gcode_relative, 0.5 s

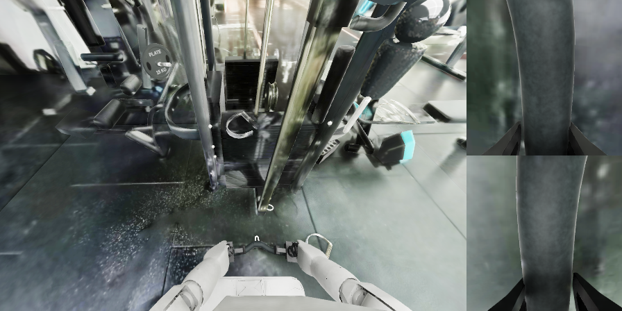R 312 -260 50, 8 3 -100, 99 -11 7, 37. L 311 106 54, 9 -8 -99, -99 -11 -8, 37. Base. Camera 158 63 1213, 63 1 -78, 0 -100 -2

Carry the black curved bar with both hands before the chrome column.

T1 G91 G1 X1.7 Y-2.8 Z-18.5 A-0.2 B0.1 C-0.1 S0.0
T2 G91 G1 X0.7 Y-3.6 Z-19.7 A-0.1 B0.0 C0.0 S0.0
